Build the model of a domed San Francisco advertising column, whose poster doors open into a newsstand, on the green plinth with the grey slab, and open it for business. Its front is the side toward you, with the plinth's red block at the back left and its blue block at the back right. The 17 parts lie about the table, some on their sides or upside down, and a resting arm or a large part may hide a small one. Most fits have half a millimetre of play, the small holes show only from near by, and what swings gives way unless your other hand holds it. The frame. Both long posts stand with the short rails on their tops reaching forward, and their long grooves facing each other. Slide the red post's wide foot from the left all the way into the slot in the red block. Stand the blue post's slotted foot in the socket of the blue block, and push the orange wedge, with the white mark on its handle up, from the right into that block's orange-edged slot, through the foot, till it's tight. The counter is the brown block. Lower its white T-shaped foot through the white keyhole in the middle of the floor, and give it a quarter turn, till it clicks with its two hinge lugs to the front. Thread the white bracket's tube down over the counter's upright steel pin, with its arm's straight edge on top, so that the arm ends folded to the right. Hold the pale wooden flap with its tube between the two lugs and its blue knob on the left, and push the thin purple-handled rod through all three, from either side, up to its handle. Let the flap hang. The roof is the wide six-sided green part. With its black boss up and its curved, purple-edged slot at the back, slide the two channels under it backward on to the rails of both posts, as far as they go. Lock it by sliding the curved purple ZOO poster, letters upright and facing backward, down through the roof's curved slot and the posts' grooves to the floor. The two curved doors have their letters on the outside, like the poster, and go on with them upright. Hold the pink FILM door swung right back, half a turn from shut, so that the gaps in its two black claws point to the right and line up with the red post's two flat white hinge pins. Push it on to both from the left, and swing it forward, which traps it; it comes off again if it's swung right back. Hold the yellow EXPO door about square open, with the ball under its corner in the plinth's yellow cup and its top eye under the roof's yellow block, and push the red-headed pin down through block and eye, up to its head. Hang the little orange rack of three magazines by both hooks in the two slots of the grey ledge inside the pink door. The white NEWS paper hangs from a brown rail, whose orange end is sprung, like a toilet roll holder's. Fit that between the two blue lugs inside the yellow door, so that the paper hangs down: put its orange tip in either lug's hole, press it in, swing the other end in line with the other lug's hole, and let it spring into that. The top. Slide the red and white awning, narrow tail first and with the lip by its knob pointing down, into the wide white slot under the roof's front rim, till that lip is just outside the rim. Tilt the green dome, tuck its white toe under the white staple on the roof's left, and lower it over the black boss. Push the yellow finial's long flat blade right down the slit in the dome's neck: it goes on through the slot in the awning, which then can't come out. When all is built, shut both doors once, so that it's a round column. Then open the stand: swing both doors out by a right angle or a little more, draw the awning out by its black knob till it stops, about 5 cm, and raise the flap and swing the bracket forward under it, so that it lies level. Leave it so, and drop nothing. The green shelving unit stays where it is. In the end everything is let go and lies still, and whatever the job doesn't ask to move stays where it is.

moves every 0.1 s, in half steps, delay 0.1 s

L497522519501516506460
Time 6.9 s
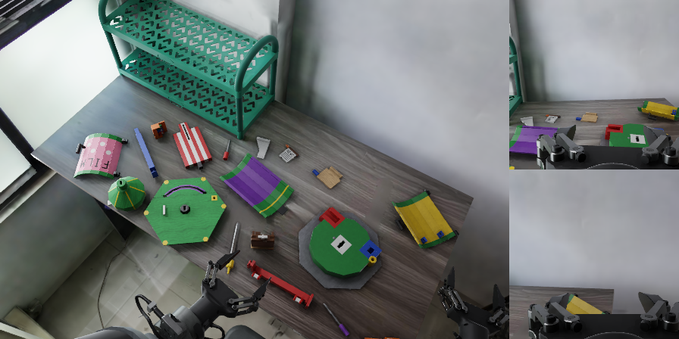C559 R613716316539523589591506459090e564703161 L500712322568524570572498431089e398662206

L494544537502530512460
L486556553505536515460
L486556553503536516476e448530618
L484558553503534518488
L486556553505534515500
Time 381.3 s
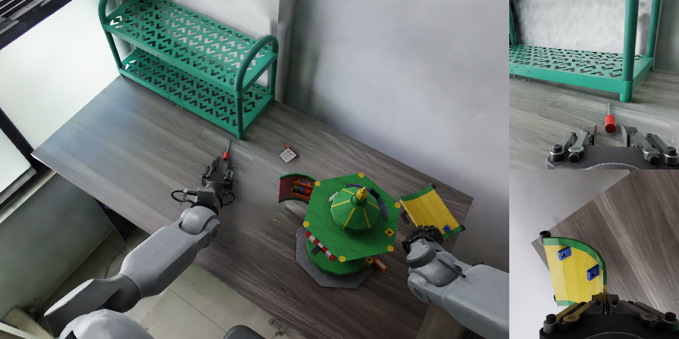C559 R609751358530574561422556470004e614628259 L475766423518531593598500481035e420701286

L506502515
L504500510
L505498503
L504498501
L504498501
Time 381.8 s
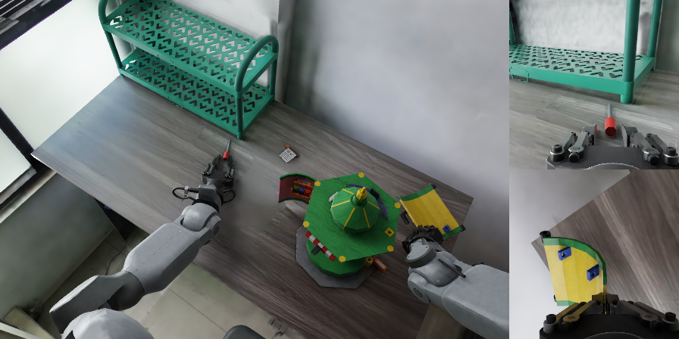C559 R609751358530574561422556470004e614628259 L476766425518531593598500481035e422701288

L502498502
L502498502
L504498501
L504498501
L504496501
L502496502
L502496502
L502496502
L502498502
L502498502
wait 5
L502500500500500498465
L502500500500500498465
L500500500500500500477
L498500500500500500487
L498500500500500500487
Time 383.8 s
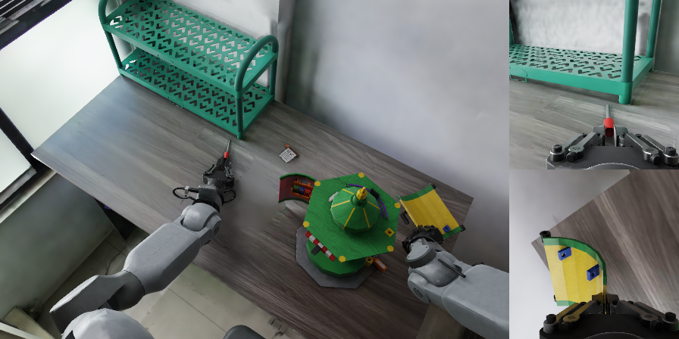C559 R609751358530574561422556470004e615628258 L476766425519530593598500480013e421701288

L498500500500500500487
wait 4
R507488491504506510497 L501470494
R514476484507512517497 L504442485500502500490
R523472480507514519497 L510426484
R523472480507514521497 L516456461502508498490
R521472478507514521497 L522482438502512498490
R523472478507516521497 L522502422500512500490
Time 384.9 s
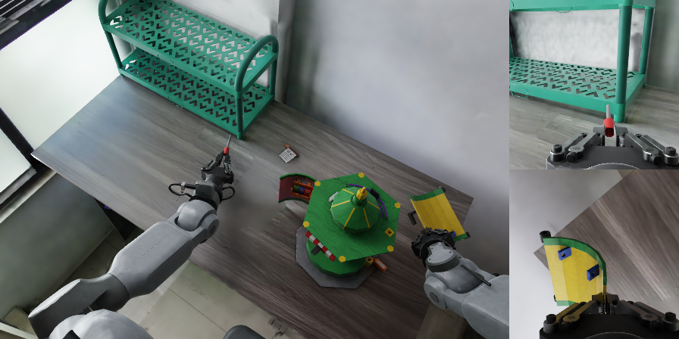C559 R612746354524575562412543482004e621626249 L478755418523530593597499476013e413698283

R516482485504510514497 L516496451500508500490
R514482488506510513497 L516494451500508500490
R512476486507512517497 L518492438502510500490
R519474479507514519497 L522498424500512500490e473490456
R516480487506510513497 L516500449500508500490e485496468
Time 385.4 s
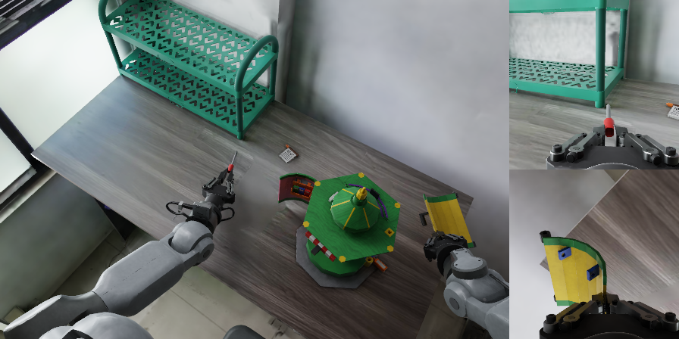C559 R615741350520574564406532492004e626624240 L481754404530529591595500469013e406695276

R514484486504510514497 L514496451500506498490
R510482486505512517497 L518494438500508498490
R514478486507514519497 L520496424500512500490
R511484490506510513497 L516496449500508500490
R510488488506510513497 L516498449500508500490
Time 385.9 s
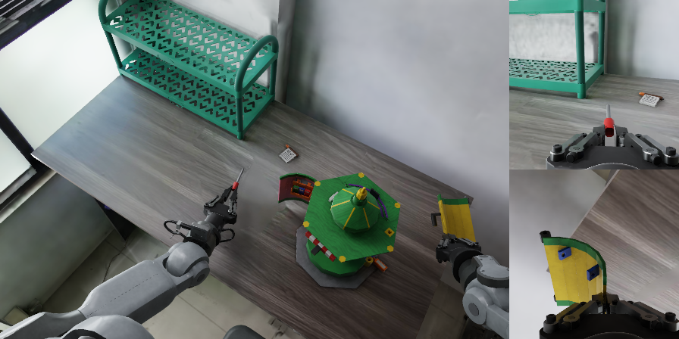C559 R619737346516574566402518503004e630624231 L485754389537529588592499461013e400692268

R508486487507514517497 L520494438502510498490
R512486484505516519497 L522500424500512500490
R508490489504510514497 L516500447500510500490
R507490491504510514497 L520496450500510498490
R504492489505512517497 L527494441500514500490
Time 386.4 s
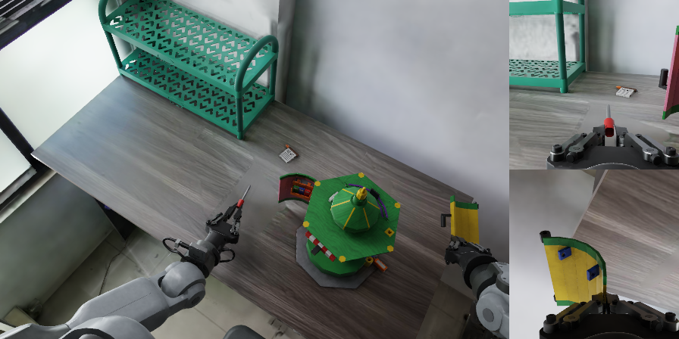C559 R621734343513573568401504514004e632625224 L489752376545527585589499454013e396688263

R506490489505514519497 L535498428500516500490
R507494491504510514497 L523498452500510500490e491492481
R505494491504512514497e506514475 L527498453500512498490
R502494489505514517497 L535496444502516498490
R504494487505516519497 L542498432500520500490
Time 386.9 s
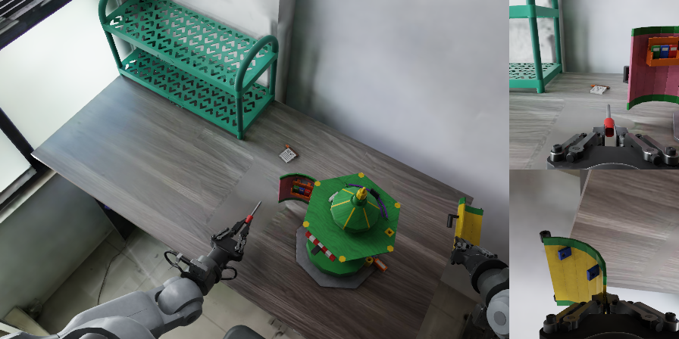C559 R622732341510571569403491523004e633626218 L496751363554527580583499444013e393685261

R505496491504510514497 L529500453500514500490
R503496491504510514497 L529496457500514500490
R503494491505514517497 L538496445500518500490
R502494489505516519497 L544496434500520498490
R501496492502510512497 L529498455500512498490e498500490
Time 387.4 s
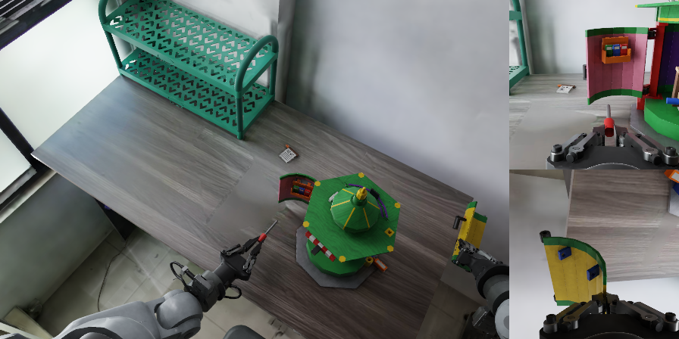C559 R623731339508570571409476534004e634628213 L505751350565526571574499432013e391683260

R501498492502510512497 L532498458500514500490e503502491
R501496492505514517497 L545496452502518500490
R502494489505516519497 L552496443502518498490
R503498491502510514497 L536496462500512498490
R501496494504510514497 L544492469500512498490
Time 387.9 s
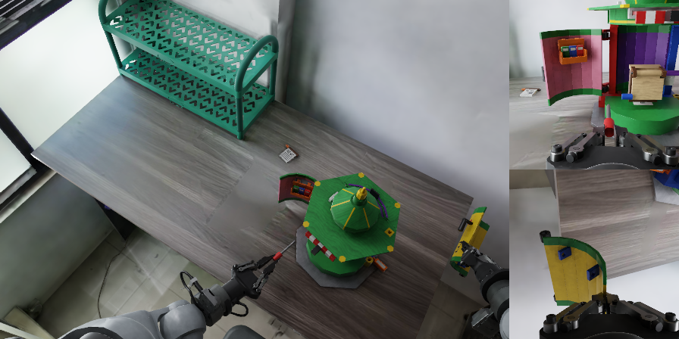C559 R623730337507569572417464543004e635630208 L515751338575525561563500423013e391683260

R501496494505512517497 L558490468502516500490
R502498489505514519497 L569490461502518498490
R503498493504510512497 L546492474500512498490
R501498492502510512497 L547494478500512498490
R499496492503514518497 L561492474502514498490
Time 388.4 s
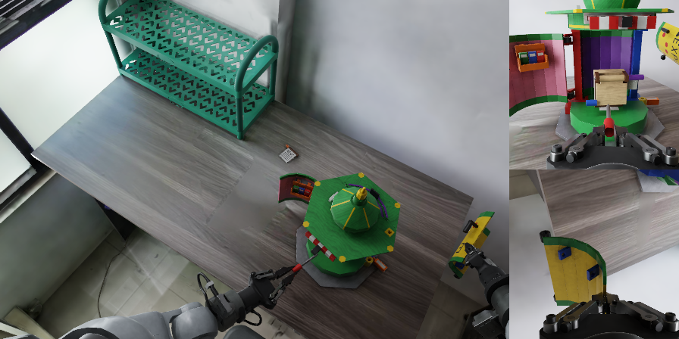C559 R623729335505567574428451549004e635631204 L528749330583524551552500415013e395687262

R501496492505516519497 L570492470502516498490
R501498494504510514497 L547496480500512500490
R499500492502510514497 L546494482500512500490
R501498492503512518497 L561494476502514500490e531526503
R499496492505514519497 L572490470502516498490e539532504
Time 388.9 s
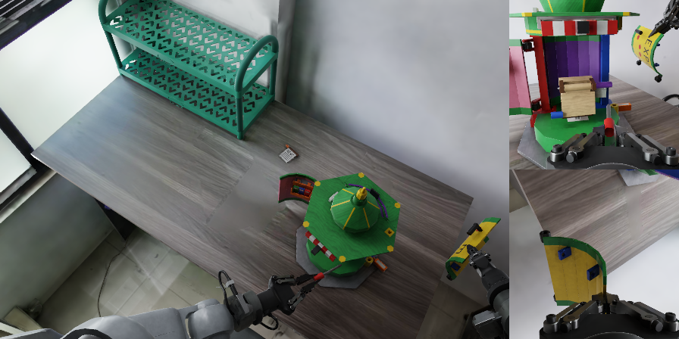C559 R623728333504565576442440555004e635633201 L542748324589524540541501409013e400692265

R501498494504510512497e499514482 L547494480500510498490
R498498490505514517497e498516478 L517496495
R500498488506520527497
R499498484505522532497
R500498486505522532497
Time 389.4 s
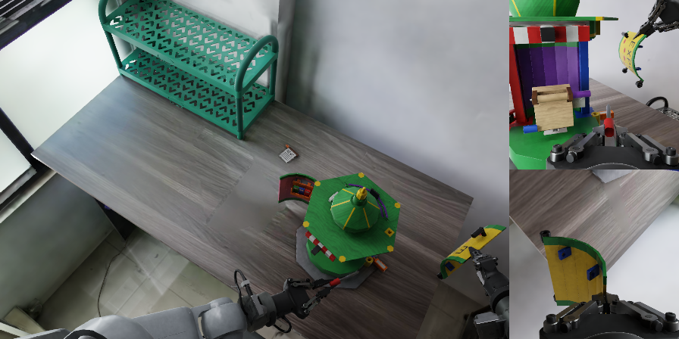C559 R623727331503562578461429559004e634635196 L548747322590523536537500407014e404695265

R500496486507524531497
R500498486507524529497
R495500485507522529497
R496498486507522531497
R495500485505522532497
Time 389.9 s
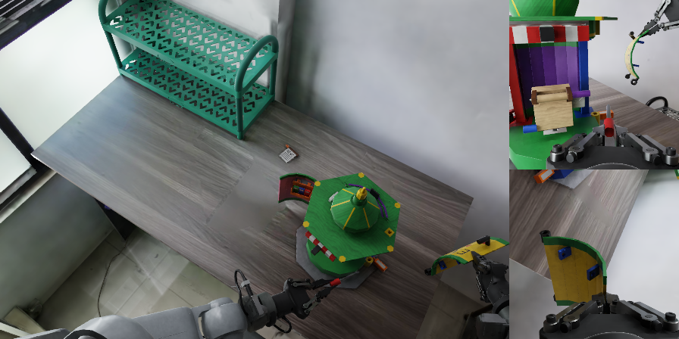C559 R621726328503558581499419558004e634637190 L548747321590523536537500407014e404695265

R497500484507522531497
R494500485507522531497
R495504483505522532497
R492502485505522532497
R492502485507522531497
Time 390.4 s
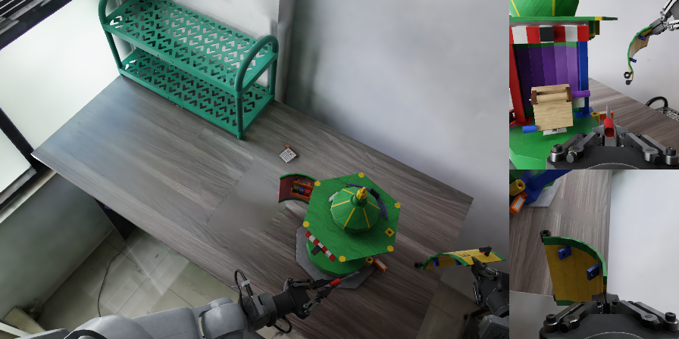C559 R619725325503554584533420550004e633639186 L548747321590523536537500407014e404695265

R490502485507522531497
R489504484505522532497
R487504484505522532497
R487504484507522531497e493516481
R483506484507520531497e493518481
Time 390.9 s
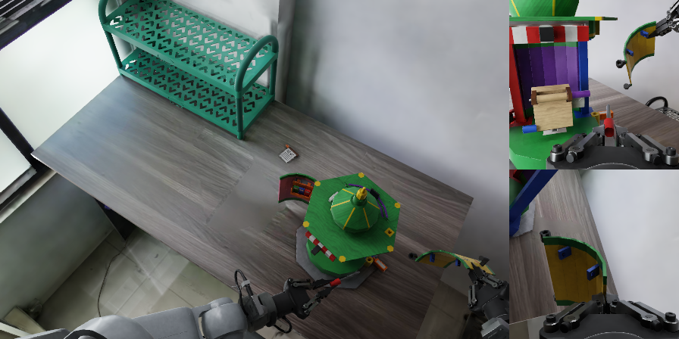C559 R617725323506550586561430537004e632641183 L548747321590523536537500407014e404695265

R483508481507522531497
R479510481507522531497
R475510482507522531497
R472512480507522531497
R468512479507520531497
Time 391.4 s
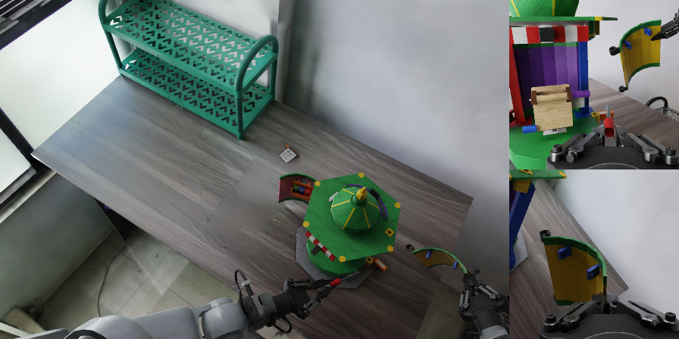C559 R613725319511546588584448517004e630644179 L548747321590523536537500407014e404695265

R464516477507522531497
R462516478507522529497
R452520479507522529497
R450518480509522531497
R444520479509522531497
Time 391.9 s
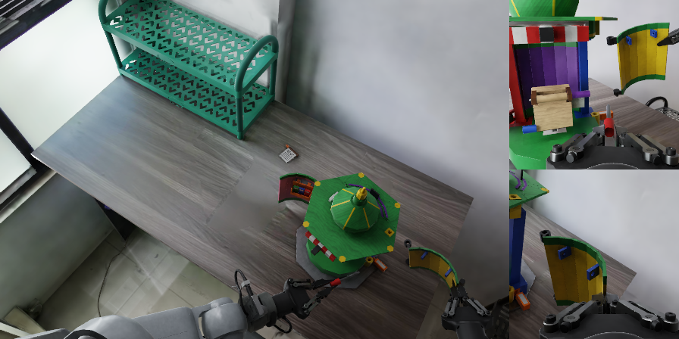C559 R604727315519542589596475492004e629649179 L548747321590523536537500407014e404695265

R446524476507522531497
R442524477507522531497
R446522478509522531497
R458516489505512519497e488534502
R464516490503508516497e488532500
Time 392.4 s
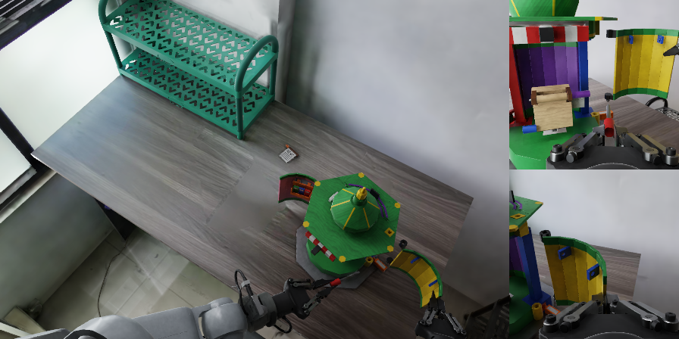C559 R595730310526540588596497473004e628656181 L548747321590523536537500407014e404695265

R470512491505512517497
R466516487505512517497
R470510493502508512497
R476510500501504508497
R479508505501504506497
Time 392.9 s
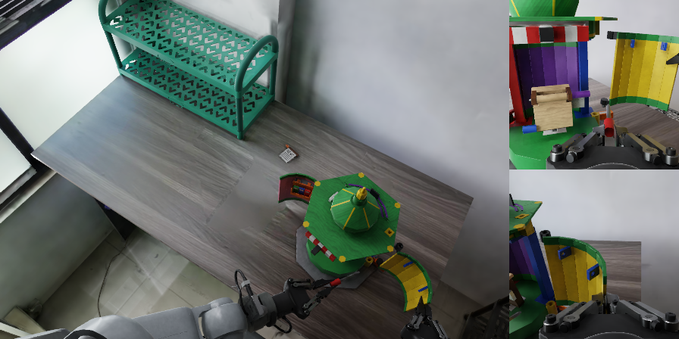C559 R589733308529541587593509465004e625662182 L548747321590523536537500407014e404695265

R481508505501504506497
R479506505501502506497
R483508505501502506497
R485508505501504506497
R490506502
